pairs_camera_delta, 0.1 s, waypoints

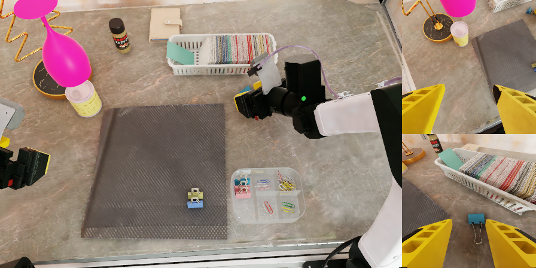R 116 -100 792, -54 -27 80, 78 -51 36, 54. L -322 30 591, 23 -11 97, 93 33 -18, 80. Camera 703, -1 -45 -89

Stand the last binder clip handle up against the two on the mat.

R: position x=+5 y=-17 z=+4 rotation rx=+8.3 ry=-0.7 rz=-1.2 grip=-1 | L: position x=+0 y=+1 z=+0 rotation rx=-0.1 ry=+0.1 rz=+0.3 grip=+1
